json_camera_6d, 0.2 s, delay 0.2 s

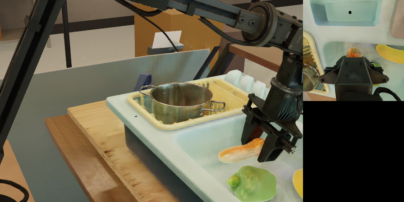R 147 62 586, -24 85 47, 44 53 -73, 31. Camera 329, 0 -92 -40
{"arm": {"position": [0.147, 0.062, 0.586], "rotation": [0.864, -0.030, 0.502, 0.441, 0.525, -0.727], "gripper": 0.031}}

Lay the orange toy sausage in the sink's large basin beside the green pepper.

{"arm": {"position": [0.147, 0.078, 0.592], "rotation": [0.881, -0.005, 0.474, 0.398, 0.549, -0.735], "gripper": 0.025}}
